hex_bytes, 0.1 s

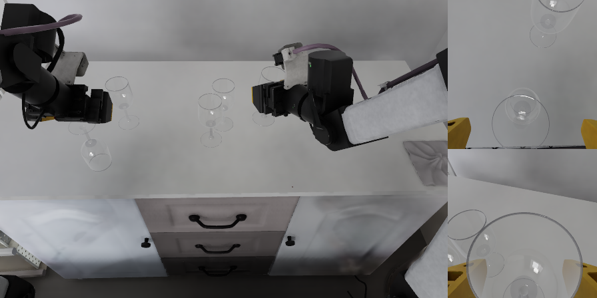R 107 443 533, -41 37 83, 91 7 42, 57. L -280 440 445, 0 87 49, 100 1 -2, 85. Camera 602, 1 78 63, 100 -1 0

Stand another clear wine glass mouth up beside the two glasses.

7CF7F482F80C7EC7FF74780080080080080080015F
